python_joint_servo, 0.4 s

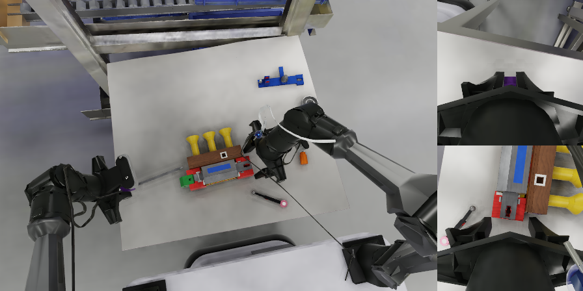R joints 27 110 -80 26 63 97, 298 -41 35, -12 37 -92, 98 18 -5, 62. L joints 11 93 -60 -17 64 98, 287 296 42, 3 -26 -96, 98 19 -2, 16. Camera 161 84 750, 27 -6 -96, -19 -98 1
right.servo_j([0.467, 1.914, -1.396, 0.445, 1.101, 1.700])
right.gripper.move(0.062)
left.servo_j([0.193, 1.622, -1.049, -0.295, 1.122, 1.706])
left.gripper.move(0.016)

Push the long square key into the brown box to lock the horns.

right.servo_j([0.466, 1.903, -1.405, 0.441, 1.095, 1.697])
left.servo_j([0.193, 1.622, -1.049, -0.295, 1.119, 1.706])
left.gripper.move(0.000)
